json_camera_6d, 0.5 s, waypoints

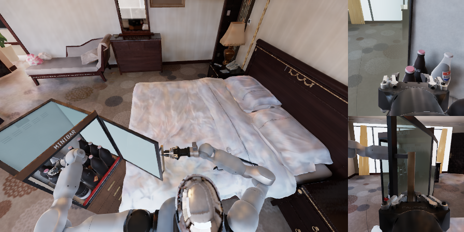R -80 259 921, -99 9 9, 0 -72 70, 17. L -843 364 918, -84 40 36, -4 -72 70, 56. Camera 1261, 1 -70 -72
{"right": {"position": [-0.080, 0.259, 0.921], "rotation": [-0.130, -0.690, -0.712, -0.004, -0.718, 0.696], "gripper": 0.017}, "left": {"position": [-0.843, 0.364, 0.918], "rotation": [-0.533, -0.574, -0.622, -0.042, -0.716, 0.697], "gripper": 0.056}}

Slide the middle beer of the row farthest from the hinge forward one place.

{"right": {"position": [-0.078, 0.256, 0.923], "rotation": [-0.130, -0.689, -0.713, 0.002, -0.720, 0.694], "gripper": 0.000}, "left": {"position": [-0.888, 0.391, 0.943], "rotation": [-0.533, -0.575, -0.621, -0.041, -0.715, 0.698], "gripper": 0.056}}
